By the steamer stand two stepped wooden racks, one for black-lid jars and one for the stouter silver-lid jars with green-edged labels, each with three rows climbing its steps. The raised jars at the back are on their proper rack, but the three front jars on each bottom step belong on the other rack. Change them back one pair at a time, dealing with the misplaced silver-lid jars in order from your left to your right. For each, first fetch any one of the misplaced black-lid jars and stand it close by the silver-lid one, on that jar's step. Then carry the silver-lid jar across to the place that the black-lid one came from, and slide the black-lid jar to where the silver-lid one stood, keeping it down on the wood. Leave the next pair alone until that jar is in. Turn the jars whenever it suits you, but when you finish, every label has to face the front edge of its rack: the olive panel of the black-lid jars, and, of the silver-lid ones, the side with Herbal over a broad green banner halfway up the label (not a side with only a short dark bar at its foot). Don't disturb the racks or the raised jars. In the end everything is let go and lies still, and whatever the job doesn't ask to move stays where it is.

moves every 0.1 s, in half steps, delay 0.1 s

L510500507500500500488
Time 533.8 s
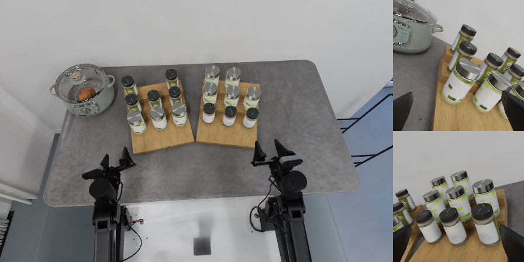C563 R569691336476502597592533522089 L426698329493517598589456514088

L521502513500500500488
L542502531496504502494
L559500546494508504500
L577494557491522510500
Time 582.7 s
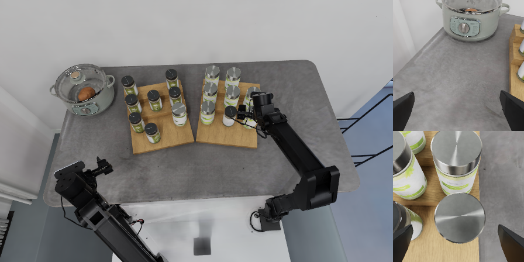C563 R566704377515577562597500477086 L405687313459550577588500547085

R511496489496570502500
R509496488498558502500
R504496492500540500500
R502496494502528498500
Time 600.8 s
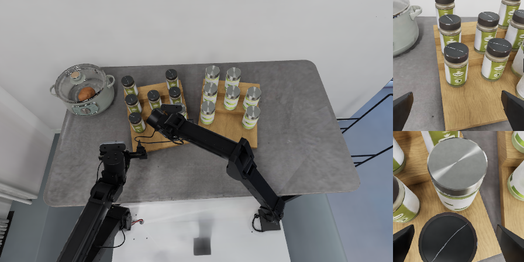C563 R482714369505579561600500492083 L436698339496545589600500505088

R504458494498476500500
R508458498496462502500
R511466519494446502500
R514476537494438502500
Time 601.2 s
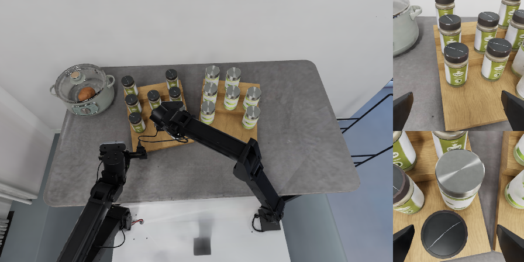C563 R484706368494581559599499512083 L436698339496545589600500505088

R510484543496436502500
R502486540498436502500
R496488532498444502500
R494490526498454500500
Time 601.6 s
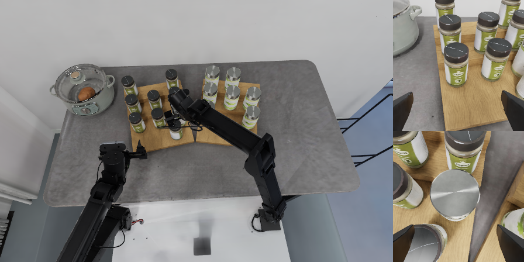C563 R488705377476583549589499545083 L436698339496545589600500505088

R493488522500470502500
R493494516500480502500
R492494508500488504500
R490492501500494504500
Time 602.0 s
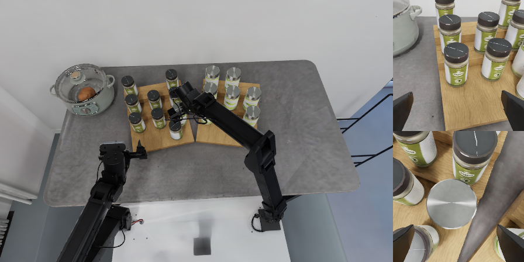C563 R488705380470584545582499557083 L436698339496545589600500505088

R492492500
R492494500
R492494500
R492494500
R492494502
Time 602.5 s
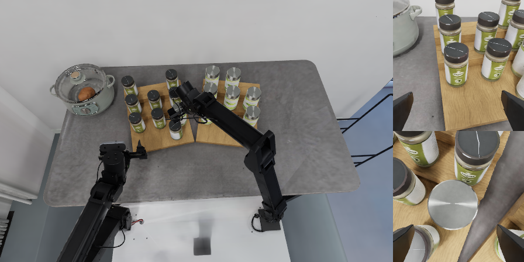C563 R488705380469584545582499557083 L436698339496545589600500505088

R494494502
R496498502
hold
hold
